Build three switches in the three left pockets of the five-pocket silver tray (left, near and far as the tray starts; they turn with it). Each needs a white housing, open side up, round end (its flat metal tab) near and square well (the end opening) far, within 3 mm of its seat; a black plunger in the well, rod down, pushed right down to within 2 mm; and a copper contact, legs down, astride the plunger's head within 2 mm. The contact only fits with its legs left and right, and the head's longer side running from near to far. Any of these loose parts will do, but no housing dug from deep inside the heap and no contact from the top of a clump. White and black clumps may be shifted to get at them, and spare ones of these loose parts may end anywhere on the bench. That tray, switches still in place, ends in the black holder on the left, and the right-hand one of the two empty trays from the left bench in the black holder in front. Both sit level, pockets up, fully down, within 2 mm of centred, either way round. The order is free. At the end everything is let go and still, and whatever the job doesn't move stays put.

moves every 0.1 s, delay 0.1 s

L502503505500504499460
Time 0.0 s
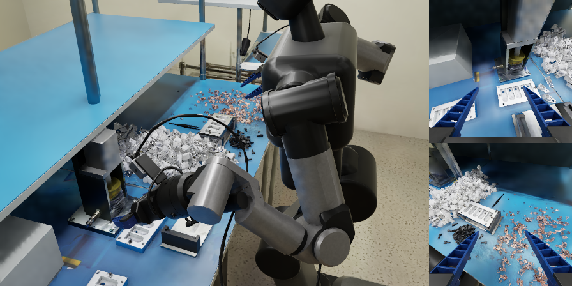C532 R531655591419558491490502599102e636610553 L452655426429556543554503584102e557648395

L504506509501508498460
L508511517500513496460e496487472
L512515523499517495465e494482465
L520521530498520495477
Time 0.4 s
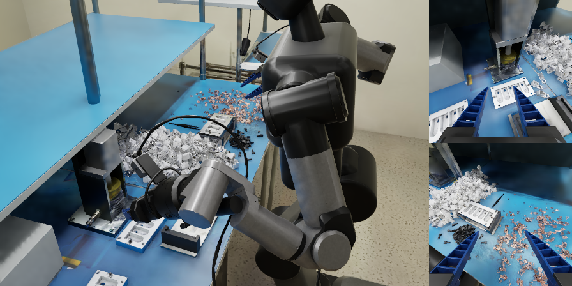C532 R531655591419558491490502599102e636610553 L455658431438558553565500576049e556646390

L523523535498522496492
L526523539498523496500e488490482
L526521539498522498500e485489481
L526521535498520499500
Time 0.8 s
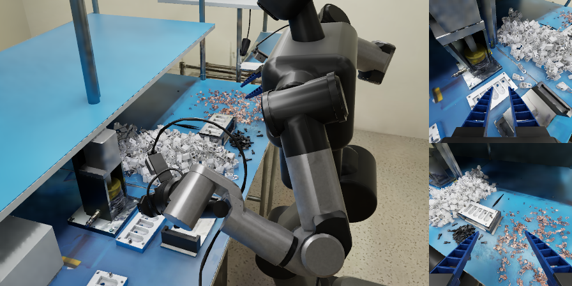C532 R531655591419558491490502599102e636610553 L464667446461563567586499551034e552642382

L524518533498518499500
L519514527499515500500
L516512521500512501500e490496494
L511509514500508500500e492494492
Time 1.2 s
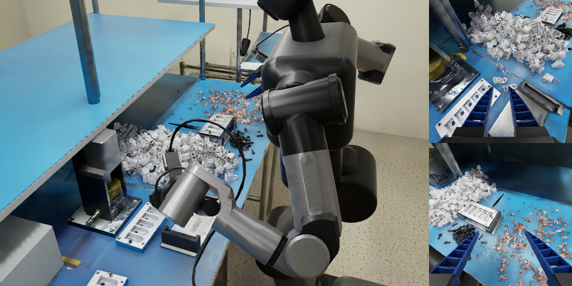C532 R531655591419558491490502599102e636610553 L473673458478564573596500529034e547641381

L508507509499505499500
L503502506
L501501502
hold
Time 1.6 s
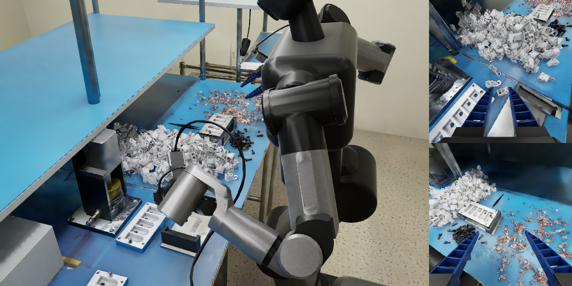C532 R531655591419558491490502599102e636610553 L476675461483565574597500523034e545640379

hold
L501502501
L501504501
L500505501
L500505500
L500503500
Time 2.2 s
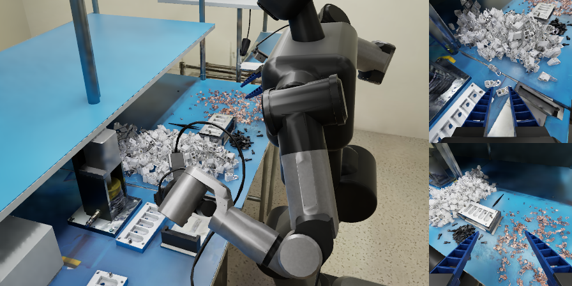C532 R531655591419558491490502599102e636610553 L476677462483565574597500523034e545640379

L501504500
L501505501e502497497
L501505501e502498497
L501504500
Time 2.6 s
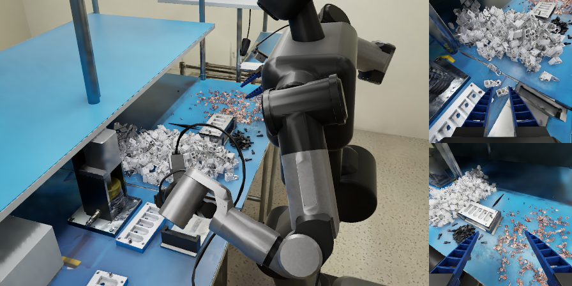C532 R531655591419558491490502599102e636610553 L476678462483565574597500523034e545640379

L500504500
L500505500
L500505500
L500505500
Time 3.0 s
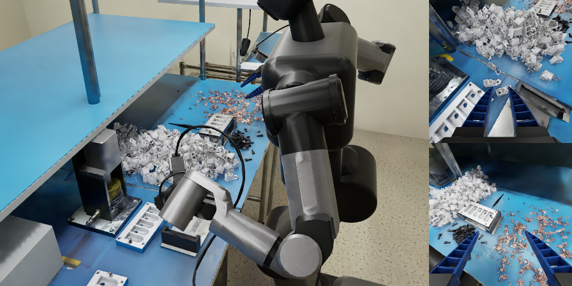C532 R531655591419558491490502599102e636610553 L476680462483565574597500523034e546640379

L500505500
L501504500
L501504500
L500505500
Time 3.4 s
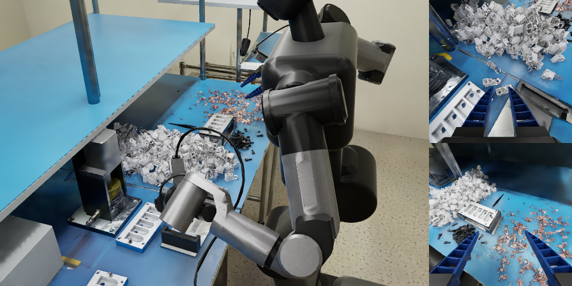C532 R531655591419558491490502599102e636610553 L476681462483565574597500523034e546640380

L500504500
L500503500
L500503500
L500502500501493500495
